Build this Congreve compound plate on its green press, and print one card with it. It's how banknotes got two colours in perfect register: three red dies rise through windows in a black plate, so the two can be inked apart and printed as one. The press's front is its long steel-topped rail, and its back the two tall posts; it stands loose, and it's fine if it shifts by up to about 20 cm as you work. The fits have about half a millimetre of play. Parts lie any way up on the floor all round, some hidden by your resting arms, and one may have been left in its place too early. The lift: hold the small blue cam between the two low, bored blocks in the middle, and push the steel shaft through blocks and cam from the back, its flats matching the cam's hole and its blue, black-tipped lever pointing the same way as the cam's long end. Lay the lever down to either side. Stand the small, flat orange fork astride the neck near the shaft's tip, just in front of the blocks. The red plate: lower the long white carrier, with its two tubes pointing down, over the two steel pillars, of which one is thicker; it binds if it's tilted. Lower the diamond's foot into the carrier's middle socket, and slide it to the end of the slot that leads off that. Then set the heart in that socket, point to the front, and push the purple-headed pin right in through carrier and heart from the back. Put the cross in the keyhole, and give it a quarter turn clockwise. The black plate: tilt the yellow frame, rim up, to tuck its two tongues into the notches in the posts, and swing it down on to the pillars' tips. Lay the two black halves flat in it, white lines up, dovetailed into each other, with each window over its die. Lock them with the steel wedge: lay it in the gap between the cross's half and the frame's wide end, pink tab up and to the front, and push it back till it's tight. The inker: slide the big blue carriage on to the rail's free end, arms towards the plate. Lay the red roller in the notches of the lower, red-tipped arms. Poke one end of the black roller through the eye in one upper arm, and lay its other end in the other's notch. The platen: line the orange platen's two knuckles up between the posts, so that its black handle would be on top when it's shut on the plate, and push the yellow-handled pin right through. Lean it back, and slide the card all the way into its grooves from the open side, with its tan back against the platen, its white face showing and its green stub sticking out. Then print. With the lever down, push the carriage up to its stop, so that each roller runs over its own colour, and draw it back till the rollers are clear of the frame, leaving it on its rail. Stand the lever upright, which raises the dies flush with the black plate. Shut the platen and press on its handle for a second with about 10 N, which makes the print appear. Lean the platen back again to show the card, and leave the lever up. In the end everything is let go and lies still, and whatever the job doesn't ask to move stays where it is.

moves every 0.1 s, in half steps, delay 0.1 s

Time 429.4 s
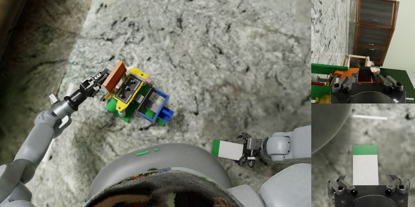C576 R584810276474596505517499599091e634651273 L454764349574496567487401508031e402700237

L491504506492500488490
L495500503497500495490
hold
hold
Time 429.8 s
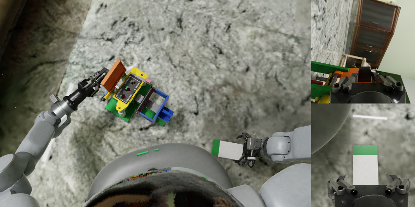C576 R584810276474596505517499599091e634651273 L453765350573494568480403512031e403698243

hold
L500498500
L500500500
L500500500500500500514e500494512
L500500500500500500510e498494512
L502500500500502500509
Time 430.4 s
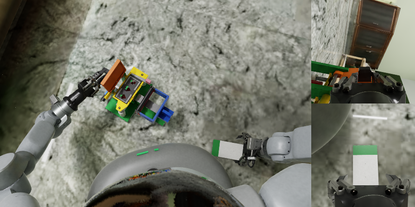C576 R584810276474596505517499599091e634651273 L453765350573493568479403512035e403697244

hold
hold
hold
hold
